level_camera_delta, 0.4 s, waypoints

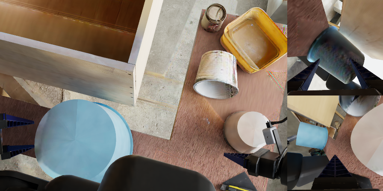R 244 972 45, -79 53 31, 61 75 27, 0. L -333 972 103, 92 35 17, 19 -79 59, 103. Camera 1083, 0 97 22, 100 0 0

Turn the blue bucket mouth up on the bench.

R500500500500500500500 L510500500500500500500
